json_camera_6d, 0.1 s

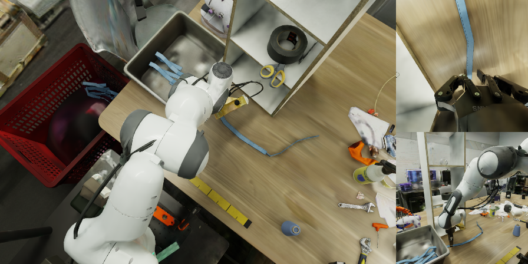R 74 -118 1366, -1 26 97, -88 46 -13, 32. Camera 1320, 1 -24 -97
{"arm": {"position": [0.074, -0.118, 1.366], "rotation": [0.475, 0.851, -0.225, -0.880, 0.458, -0.128], "gripper": 0.032}}

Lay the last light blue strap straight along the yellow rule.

{"arm": {"position": [0.077, -0.120, 1.379], "rotation": [0.470, 0.856, -0.216, -0.883, 0.453, -0.124], "gripper": 0.032}}
